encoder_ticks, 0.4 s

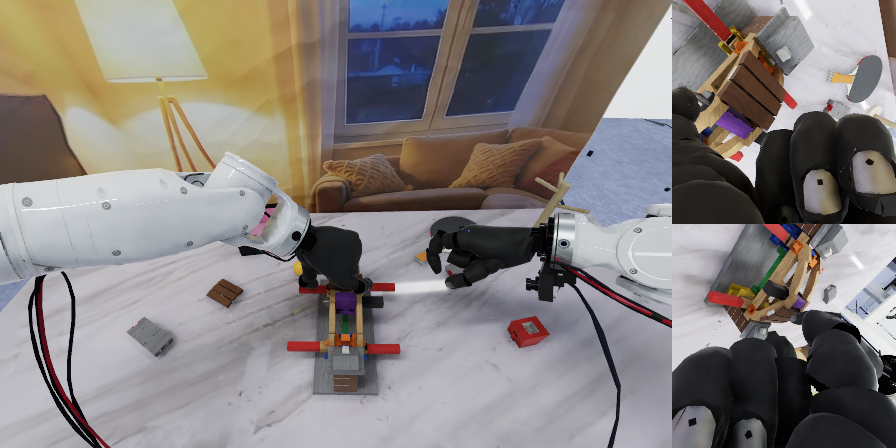R joints 0 -22 -27 -93 26 -30 12, 442 -175 235, -37 66 -65, -93 -26 26, 20, tips -53 -115 189, -42 -143 198, -50 -116 104, -25 -109 113, -14 -106 107. L joints 4 -59 16 -82 76 -36 19, 490 -7 185, 26 0 -96, 2 -100 0, 74, tips -45 94 214, -31 182 219, -23 116 122, -2 109 119, 11 106 112. Camera 164 -9 619, 72 1 -69, 0 -100 -2
2051,1794,1745,990,2341,1702,2188,20,-53,-115,189,-42,-143,198,-50,-116,104,-25,-109,113,-14,-106,107,2093,1372,2227,1116,2913,1638,2263,74,-45,94,214,-31,182,219,-23,116,122,-2,109,119,11,106,112

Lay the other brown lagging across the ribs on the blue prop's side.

2051,1794,1745,990,2341,1702,2188,22,-53,-116,189,-42,-143,198,-50,-116,104,-25,-109,113,-14,-106,107,2126,1447,2195,1012,2764,1717,2015,77,-45,94,214,-31,181,219,-23,116,122,-2,109,119,11,106,111
